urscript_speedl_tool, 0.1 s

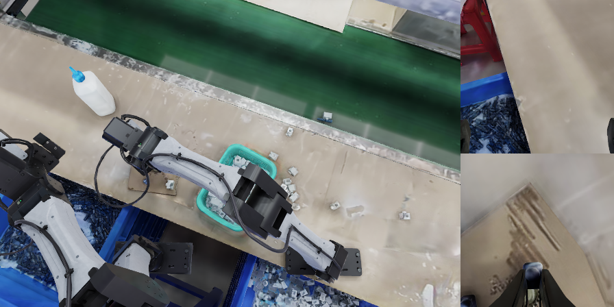R -229 763 232, -27 93 24, 67 0 74, 12. L -482 630 188, -62 58 53, 65 0 76, 97. Camera 814, 0 96 30, 100 0 0

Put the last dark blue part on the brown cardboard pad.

speedl(in_tool([-0.001, -0.005, 0.048, 0.01, 0.07, 0.01]), a=5) # right
rq_move(255) # right
speedl(in_tool([0.000, 0.000, 0.000, 0.00, 0.00, 0.00]), a=5) # left
rq_move(0) # left
